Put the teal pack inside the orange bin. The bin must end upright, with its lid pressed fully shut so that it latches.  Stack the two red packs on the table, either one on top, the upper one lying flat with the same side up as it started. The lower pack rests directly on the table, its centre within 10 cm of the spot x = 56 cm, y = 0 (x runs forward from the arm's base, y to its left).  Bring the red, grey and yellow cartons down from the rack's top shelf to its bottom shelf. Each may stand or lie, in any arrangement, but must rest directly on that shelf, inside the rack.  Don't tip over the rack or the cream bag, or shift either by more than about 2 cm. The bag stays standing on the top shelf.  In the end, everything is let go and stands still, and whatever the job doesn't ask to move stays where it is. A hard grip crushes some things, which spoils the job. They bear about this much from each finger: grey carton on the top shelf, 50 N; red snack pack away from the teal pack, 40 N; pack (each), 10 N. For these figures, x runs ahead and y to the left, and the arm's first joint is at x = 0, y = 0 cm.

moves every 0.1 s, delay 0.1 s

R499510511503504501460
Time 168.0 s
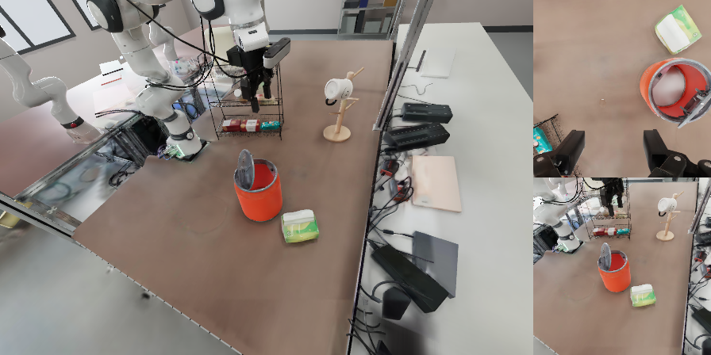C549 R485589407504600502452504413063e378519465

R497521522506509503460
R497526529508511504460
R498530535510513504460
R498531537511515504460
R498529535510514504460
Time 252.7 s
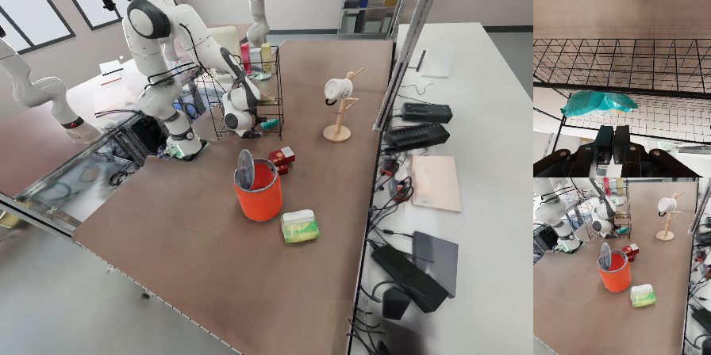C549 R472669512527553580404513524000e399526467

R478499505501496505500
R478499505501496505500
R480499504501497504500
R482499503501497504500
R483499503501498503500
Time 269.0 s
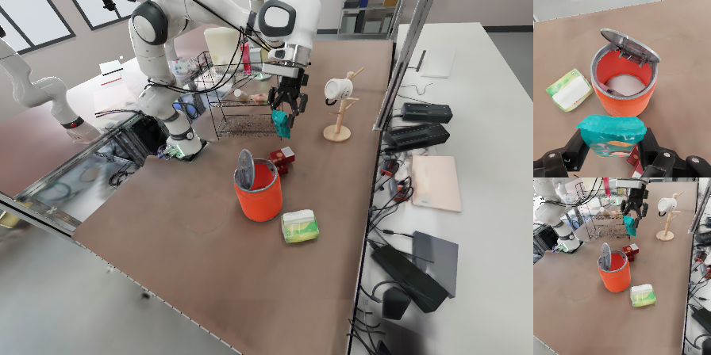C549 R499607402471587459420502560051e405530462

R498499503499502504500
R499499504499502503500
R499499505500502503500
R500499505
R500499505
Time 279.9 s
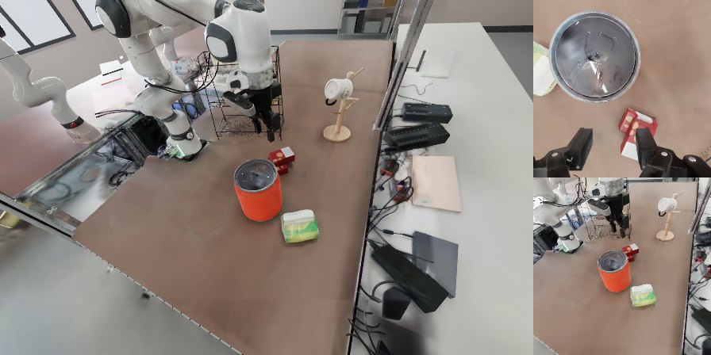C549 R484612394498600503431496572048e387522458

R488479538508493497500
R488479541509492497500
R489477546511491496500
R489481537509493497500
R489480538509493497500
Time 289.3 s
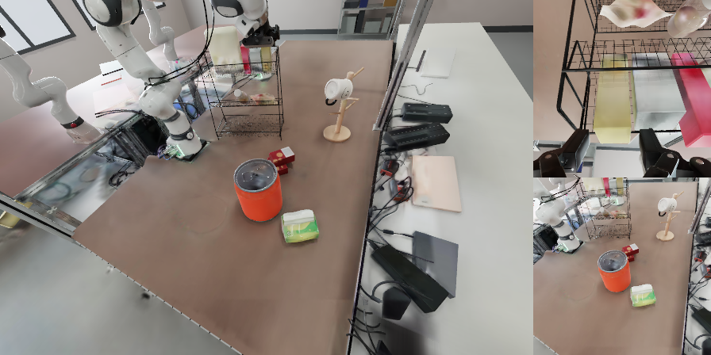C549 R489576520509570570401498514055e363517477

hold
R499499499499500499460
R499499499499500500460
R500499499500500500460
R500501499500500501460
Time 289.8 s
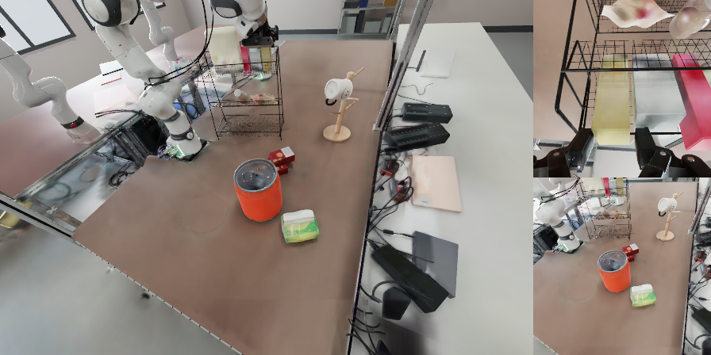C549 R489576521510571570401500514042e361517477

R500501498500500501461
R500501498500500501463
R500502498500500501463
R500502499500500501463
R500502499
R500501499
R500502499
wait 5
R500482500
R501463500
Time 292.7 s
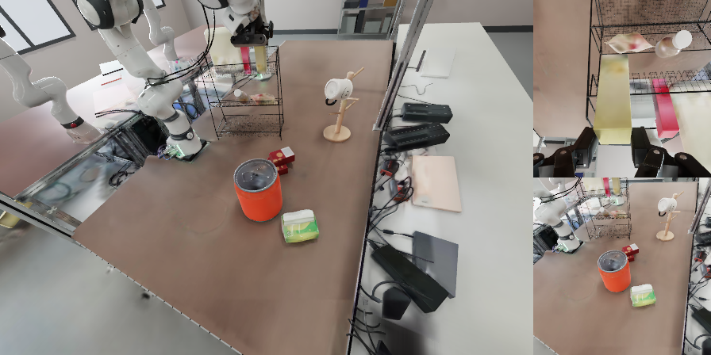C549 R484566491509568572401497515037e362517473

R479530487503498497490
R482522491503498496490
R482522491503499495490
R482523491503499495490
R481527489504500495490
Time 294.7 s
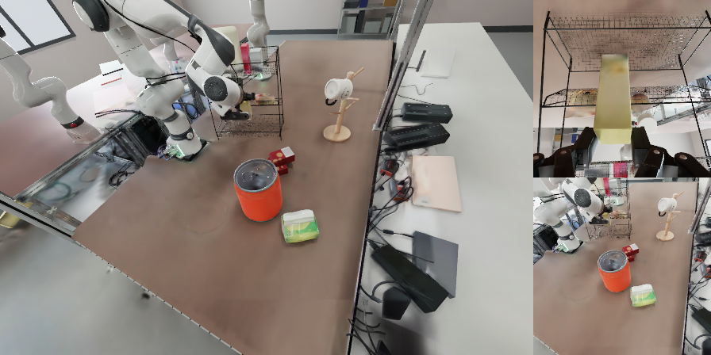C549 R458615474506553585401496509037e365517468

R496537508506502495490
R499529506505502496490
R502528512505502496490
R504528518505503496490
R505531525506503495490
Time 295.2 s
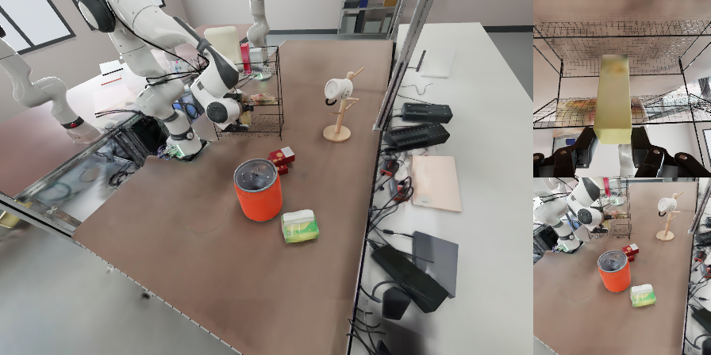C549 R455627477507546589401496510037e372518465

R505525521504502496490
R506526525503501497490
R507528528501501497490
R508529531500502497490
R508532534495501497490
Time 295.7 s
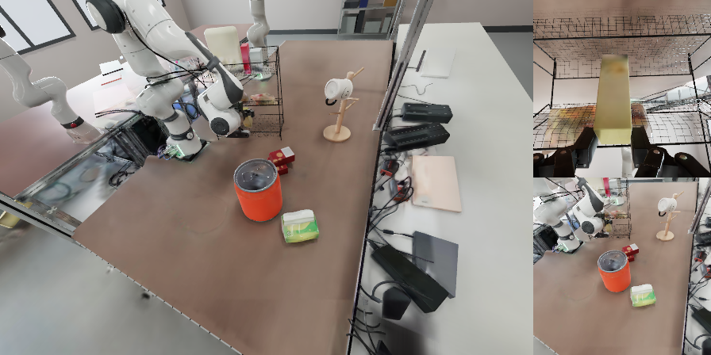C549 R455637486510539592401497512037e379520463

R508531532492501498490
R508526529490500498490
R508521524486500499490
R508517518484500499490
R507512514483501499490
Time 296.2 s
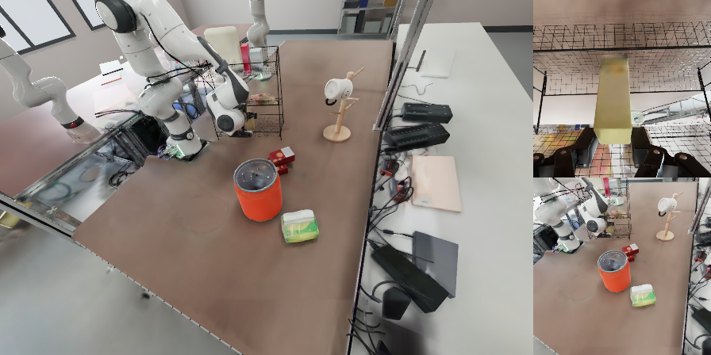C549 R456649497509547588401497512037e382520465

R506506511479502500490
R505502508477502501490
R504497506481502500490
R501496503486502499490
R499499499490501499490
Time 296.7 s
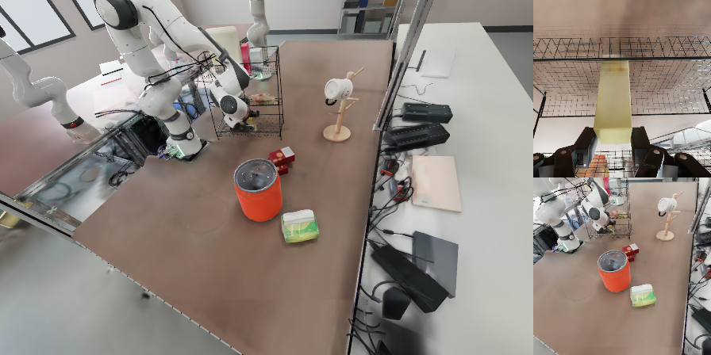C549 R458654502507564576401498512037e377519470

R499503497492501499490
R500505497493501500490
R501502498494501500490
R502499499495501499490
R501499499495500499490
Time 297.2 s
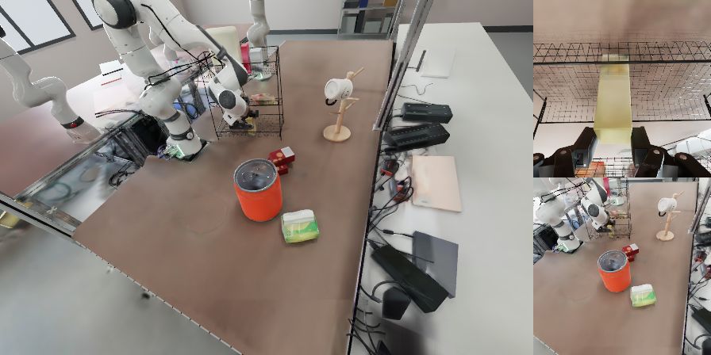C549 R457656501508568573401498513037e375518472

R501499499496500499490
R501499499496500499490
R501499499496500499490
R501499499496500499490
R501499498497500499490
R501499498
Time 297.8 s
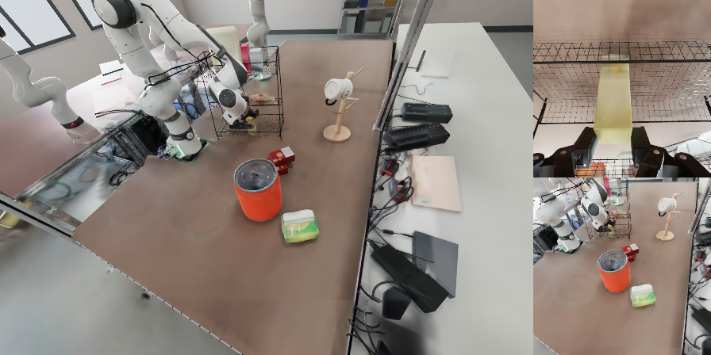C549 R457656502508570571401499512037e374518472

R500498497
R500498497
R500498498
hold
R500498501
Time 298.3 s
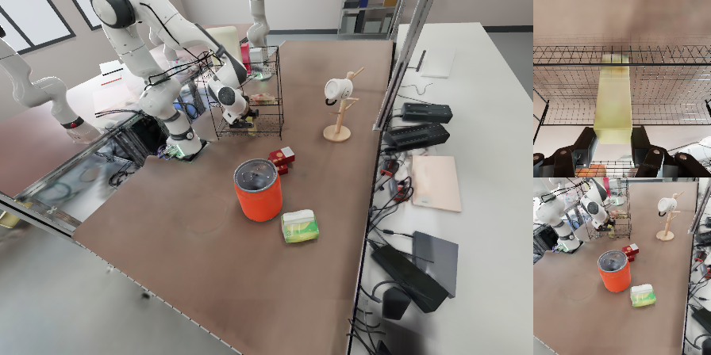C549 R457656501509571570401500513037e373518472

R500498502
R500498503501500500519
R500498502501500500519
R500498502501500500519
R500499501501500500513
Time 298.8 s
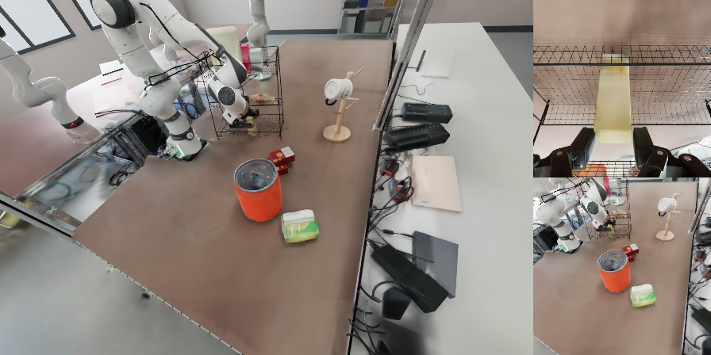C549 R457656501509571570401500513045e373518472

R499499501501500501507
hold
hold
hold
hold
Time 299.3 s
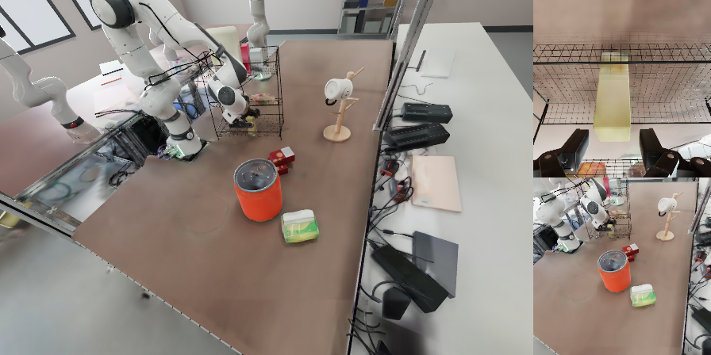C549 R457656501509571570401500513056e372518472

hold
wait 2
R499486483
R497471466499499500500
R500455452498496499500
R503444447496494498500
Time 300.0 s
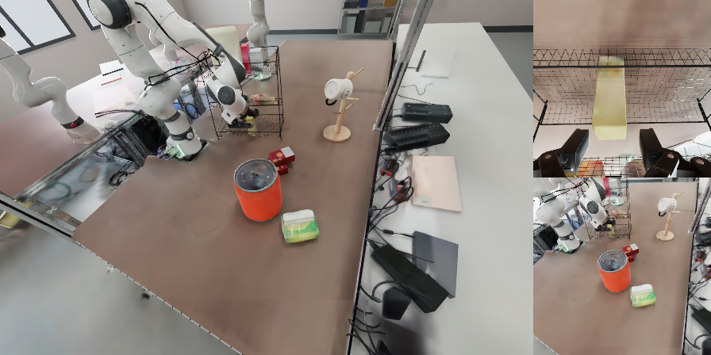C549 R456652496506571570401498510056e370518472

R506439449495491498500
R507438454494488498500
R509435465493484498508
R512433474492481498508
R515433489492479498507
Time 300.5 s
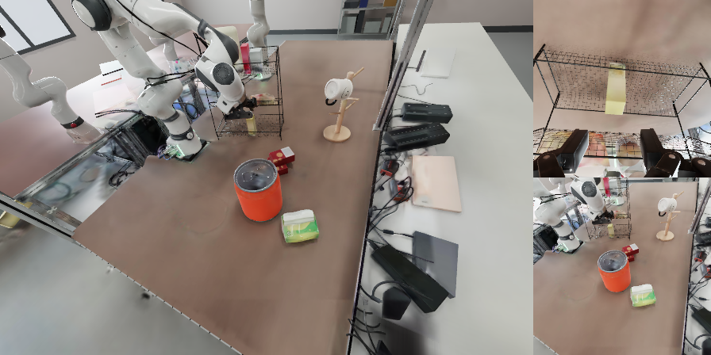C549 R456630478498576565400500496060e360517472

R517433500492477497500
R519435510492476497500
R520436516492475497500
R521436519492474497500
R522437518492474497500
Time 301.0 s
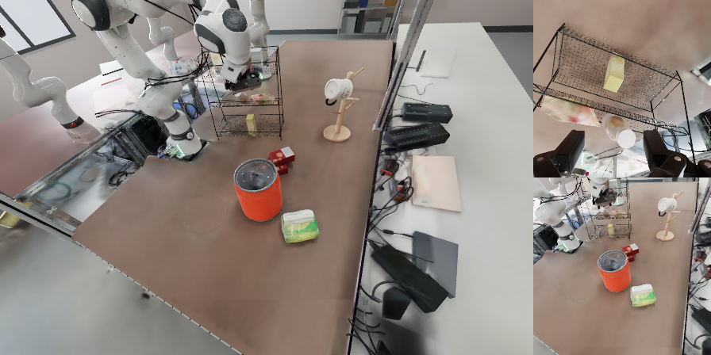C549 R459604478484583554405502468063e359517473

R523438518493474497500
R525440518493473497500
R526445520495472497500
R526449523495470497500
R525457528497470497500
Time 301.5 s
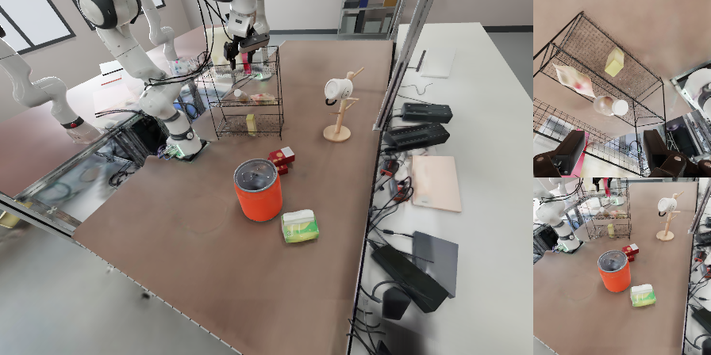C549 R461580484474589537418500442063e363517473

R525463533498469497500
R522472538499469498500
R521479542499468498500
R519486547500468498500
R517491551501468498500
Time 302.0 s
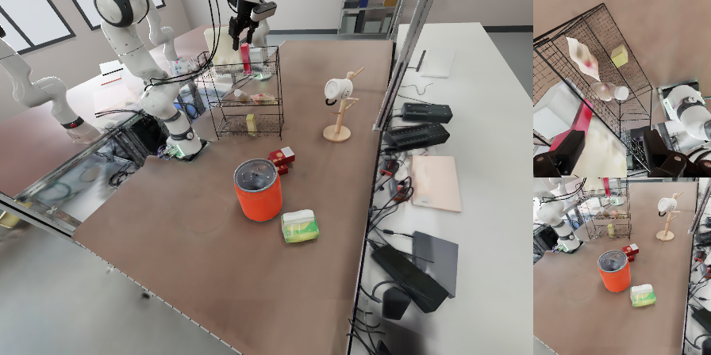C549 R464567496467592522441498419063e373518475

R515494550502470499500
R514496545503472499500
R514497539503476500500
R513498527503482500500
R513498524503484500500
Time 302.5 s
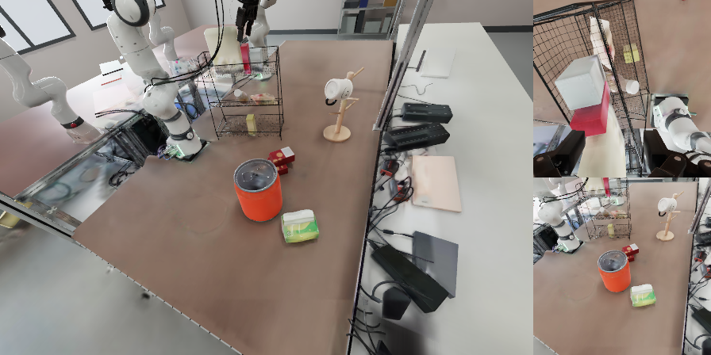C549 R465564510464593510466497406063e381519478

R512499522504485500500
R511499523504485500500
R510500522503486500500
R510500521503487500500
R510500521503487500500
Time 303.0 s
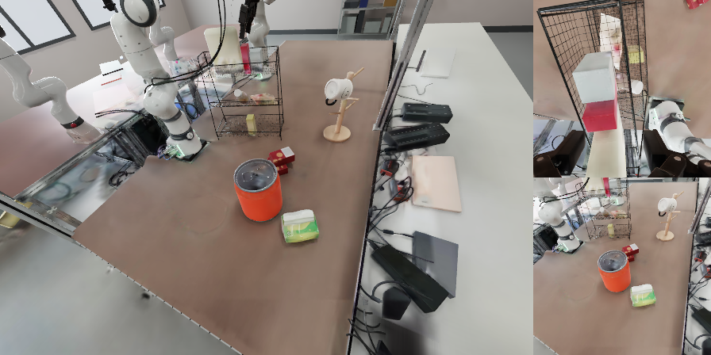C549 R466563515463593506475497403063e384520479

R509500521504487500500
R509501521504488500500
R509501518504489500500
R509502514503491501500
R509502512503492501500
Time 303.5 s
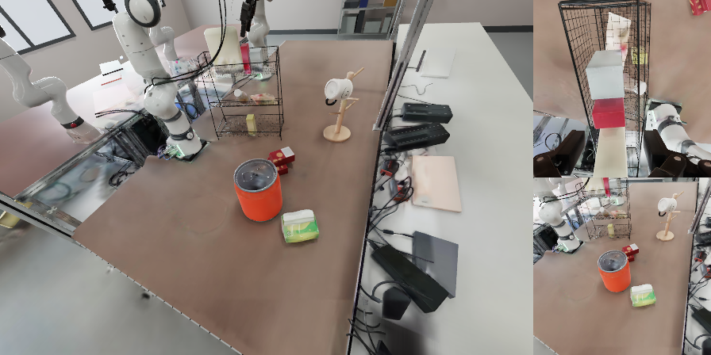C549 R466562518463593504482497402063e386521480

R509502511504492501500
R509503512504493500500
R508503512504493500500
R507503511503494500500
R506502508502496500500
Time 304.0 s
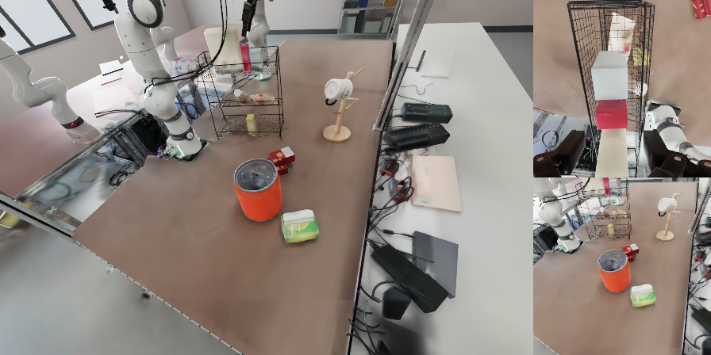C549 R467563520463593503486498401063e388522480

R504501505
R502499502
hold
R498498499
R497499499
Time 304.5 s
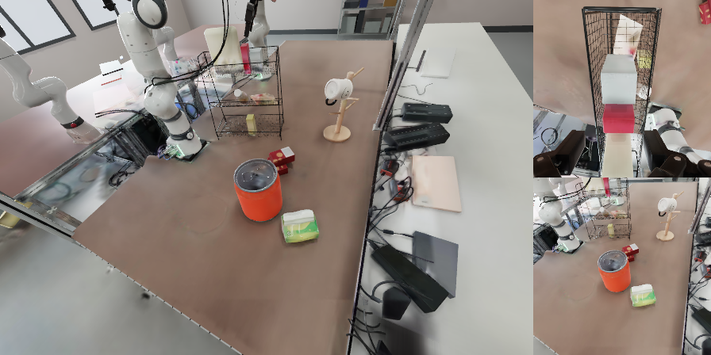C549 R469563522463593504489499401063e390523481

R497500499
R497500499
R497500499
R498500499
R498500499
R498500499
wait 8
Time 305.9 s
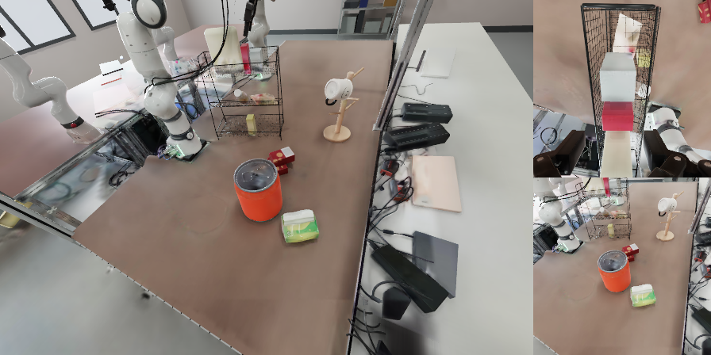C549 R468563521463593503489499401063e390522481

hold
hold
R497511500
R493520500501501500500
R492524501
R491525501
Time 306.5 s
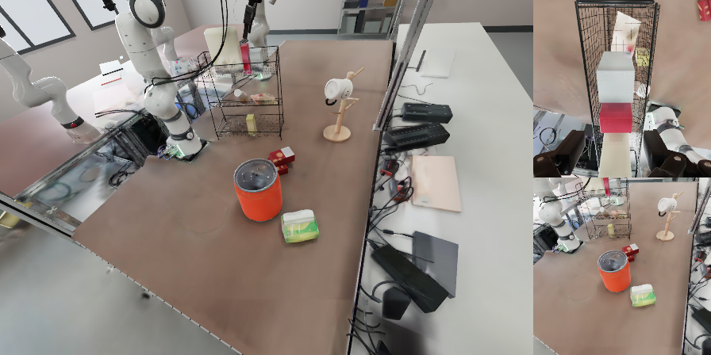C549 R467566521462592503488498401063e388522481

R491522502
R492518503
R493515503
R495511503503500499500
R497510503503500499500
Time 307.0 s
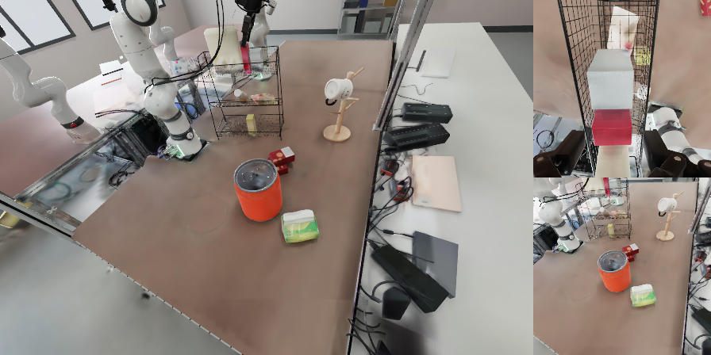C549 R463573521462592502487497401063e383520480

R498509504503500499500
R498510505503500499500
R499509505503499499500
R500506505503499499500
R501503505503499498500
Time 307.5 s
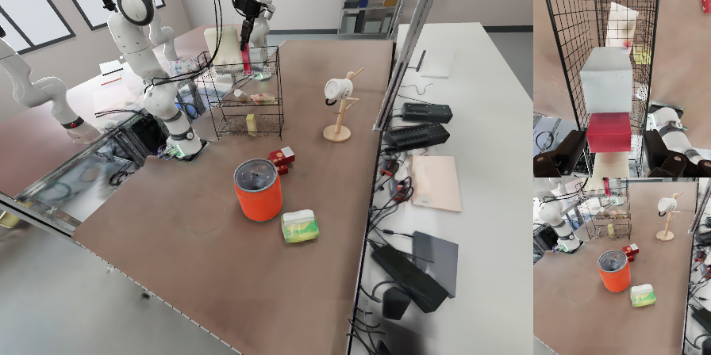C549 R462577520461592502486496401063e380519480

R502501505503499498500
R502500505504499498500
R502500505504499499500
R502500504503499499500
R501500502
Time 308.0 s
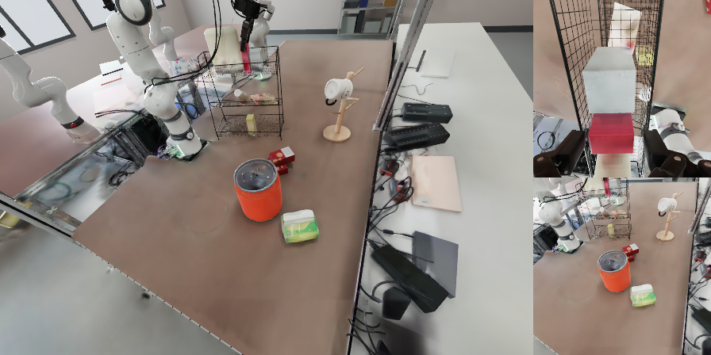C549 R462577521462593504487498401063e379519480

hold
R500500501500500500460
R500500500500500500460
R500500500500500500460
R500500500500500500460
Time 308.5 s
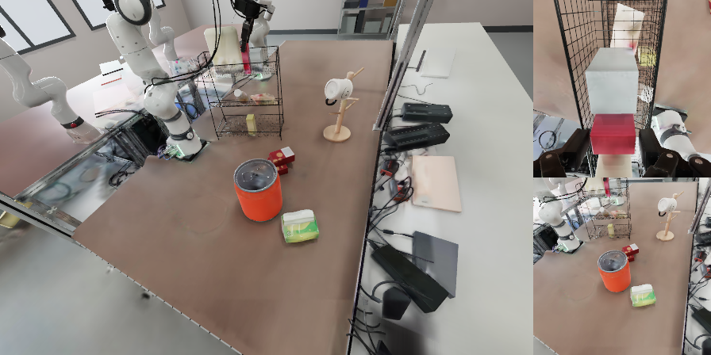C549 R462577521463593504487500401051e379519480

R500500500500500500460
R500500500500500500460
R500500500500500500460
R500500500500500500460
hold
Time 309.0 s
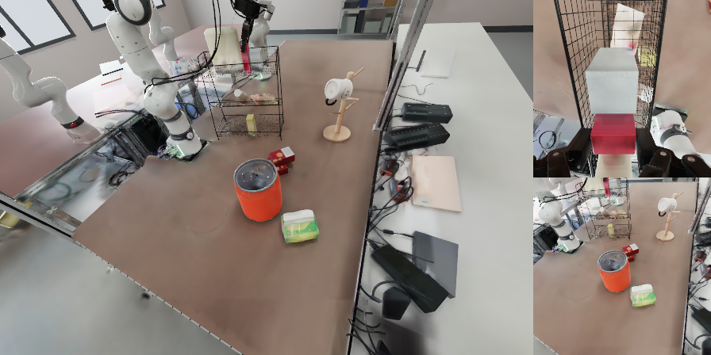C549 R462577521463593505487500401046e379519480

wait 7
R500480500
R500460500
R500442497
R499431493
R499447480
R500467468499501503490
R500485458499501504490
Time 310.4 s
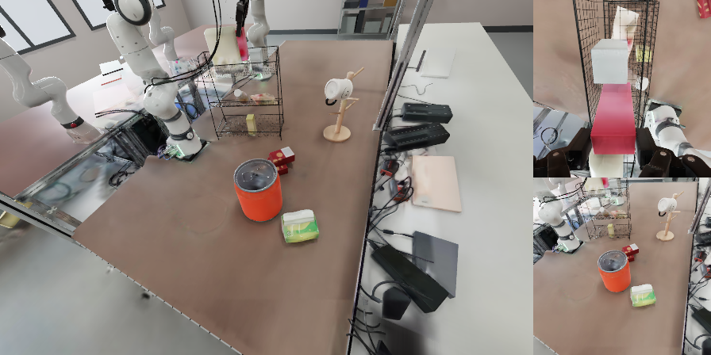C549 R460559518466594505488501401046e379519479

R500494464499501504490
R498498461498501503490
R495501458498501502490
R492503452497502502490
R491502458497502502490
